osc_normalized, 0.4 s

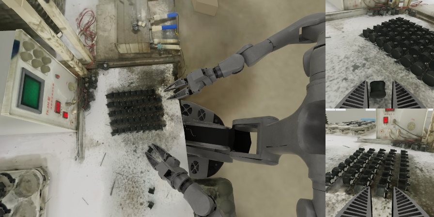R 452 -148 52, 81 44 -39, 48 -88 0, 37. L 487 133 21, 68 -44 -59, -47 -88 12, 42. Camera 431 134 885, 4 -24 -97, -98 -18 0

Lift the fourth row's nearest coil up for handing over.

[0.031, 0.019, -0.037, 0.000, 0.000, 0.000, 0.37, -0.012, 0.014, 0.065, 0.000, 0.000, 0.000, 0.28]
